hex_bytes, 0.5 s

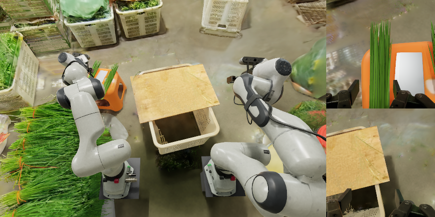R 402 853 607, -10 89 44, 99 10 2, 76. L -594 1208 962, 8 91 42, 98 0 -19, 62. Camera 1205, 0 89 46, 100 0 0

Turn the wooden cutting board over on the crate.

8EF874A109BB77289C22C89D96650C6C27EB74E23B
